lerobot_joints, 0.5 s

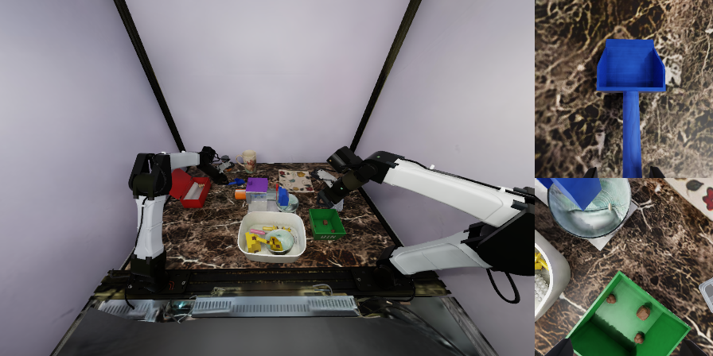R joints 38 74 69 -61 1 0, 232 -220 186, 32 24 -92, 61 -79 1, 72. L joints -9 127 99 -40 21 40, 493 256 51, 28 -41 -87, -81 -59 2, 35. Camera -170 14 643, 76 -1 -65, -1 -100 0
{"right_j1.pos": 38.5, "right_j2.pos": 73.5, "right_j3.pos": 68.7, "right_j4.pos": -61.0, "right_j5.pos": 0.5, "right_j6.pos": -0.4, "right_grip.pos": 77, "left_j1.pos": -9.2, "left_j2.pos": 126.9, "left_j3.pos": 99.1, "left_j4.pos": -39.9, "left_j5.pos": 20.7, "left_j6.pos": 40.1, "left_grip.pos": 37}

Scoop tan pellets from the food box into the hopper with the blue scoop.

{"right_j1.pos": 38.5, "right_j2.pos": 73.5, "right_j3.pos": 68.7, "right_j4.pos": -61.0, "right_j5.pos": 0.5, "right_j6.pos": -0.4, "right_grip.pos": 77, "left_j1.pos": -10.9, "left_j2.pos": 129.2, "left_j3.pos": 99.8, "left_j4.pos": -37.1, "left_j5.pos": 20.1, "left_j6.pos": 39.5, "left_grip.pos": 37}
